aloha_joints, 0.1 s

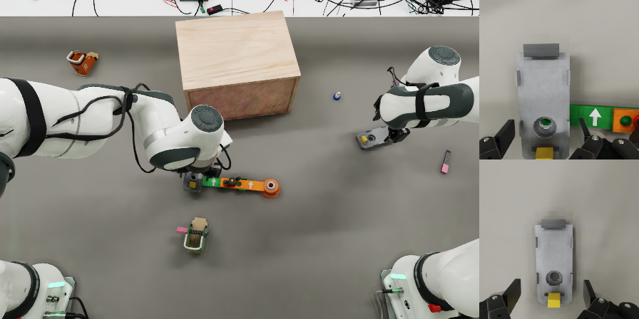R joints 24 5 -19 -146 4 152 77, 451 -486 69, 0 1 -100, -97 -26 0, 76. L joints -37 23 -18 -124 18 136 -62, 313 106 45, 0 18 -98, -11 -98 -17, 76. Camera -60 -3 1028, 40 -3 -92, -3 -100 2
[-0.649, 0.404, -0.307, -2.162, 0.316, 2.378, -1.082, 0.85, 0.413, 0.093, -0.330, -2.556, 0.062, 2.649, 1.352, 0.86]

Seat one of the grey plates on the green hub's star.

[-0.657, 0.403, -0.295, -2.167, 0.352, 2.396, -1.101, 0.85, 0.413, 0.093, -0.330, -2.556, 0.062, 2.649, 1.352, 0.86]
